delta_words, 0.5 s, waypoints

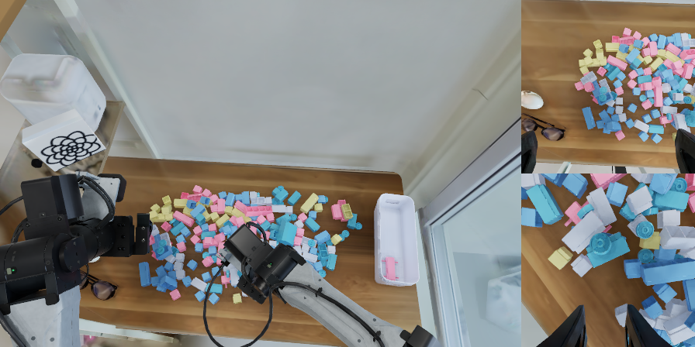R -23 808 162, -19 97 14, 56 -1 83, 29. L -267 593 211, 0 87 50, 100 1 -2, 98. Camera 924, -1 88 47, 100 2 0

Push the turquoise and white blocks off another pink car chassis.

R left 20 up 10 tipaway 1 ccw 3 tipleft 2 open 1 L right 0 tipaway 0
